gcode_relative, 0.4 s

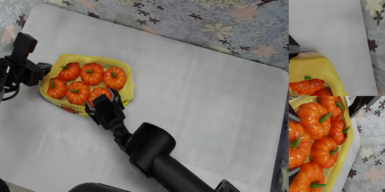R 313 224 43, 56 67 -50, 77 -64 0, 79. L 357 427 54, 51 -17 -84, -31 -95 0, 2. Camera 157 16 850, 25 8 -97, 29 -96 0

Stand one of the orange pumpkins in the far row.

T1 G91 G1 X1.3 Y-0.2 Z2.6 A0.0 B-0.4 C0.0 S49.6
T2 G91 G1 X0.0 Y0.0 Z0.0 A0.0 B0.0 C0.0 S0.0
